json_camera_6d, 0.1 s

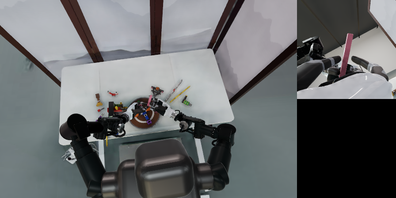R 9 15 1102, -79 -29 -54, -25 -65 72, 17, tips -29 133 183, -35 167 190, -34 130 137, -57 133 135, -75 133 133. L -4 40 1111, 95 -30 3, -20 -58 79, 9, tips 45 134 179, 52 160 187, 48 129 136, 70 130 131, 89 132 128. Camera 1244, -2 -36 -93
{"right": {"position": [0.009, 0.015, 1.102], "rotation": [0.561, -0.704, -0.436, -0.252, -0.647, 0.720], "gripper": 0.017, "thumb": [-0.029, 0.133, 0.183], "index": [-0.035, 0.167, 0.190], "middle": [-0.034, 0.130, 0.137], "ring": [-0.057, 0.133, 0.135], "little": [-0.075, 0.133, 0.133]}, "left": {"position": [-0.004, 0.040, 1.111], "rotation": [0.217, 0.762, 0.610, -0.203, -0.576, 0.792], "gripper": 0.009, "thumb": [0.045, 0.134, 0.179], "index": [0.052, 0.160, 0.187], "middle": [0.048, 0.129, 0.136], "ring": [0.070, 0.130, 0.131], "little": [0.089, 0.132, 0.128]}}

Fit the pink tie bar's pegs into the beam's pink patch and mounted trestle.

{"right": {"position": [0.007, 0.013, 1.100], "rotation": [0.561, -0.703, -0.436, -0.253, -0.648, 0.718], "gripper": 0.006, "thumb": [-0.029, 0.134, 0.182], "index": [-0.034, 0.163, 0.189], "middle": [-0.034, 0.130, 0.137], "ring": [-0.057, 0.133, 0.135], "little": [-0.075, 0.133, 0.133]}, "left": {"position": [-0.004, 0.040, 1.111], "rotation": [0.217, 0.762, 0.610, -0.203, -0.576, 0.792], "gripper": 0.000, "thumb": [0.045, 0.133, 0.179], "index": [0.052, 0.161, 0.187], "middle": [0.048, 0.129, 0.136], "ring": [0.069, 0.130, 0.131], "little": [0.089, 0.132, 0.128]}}
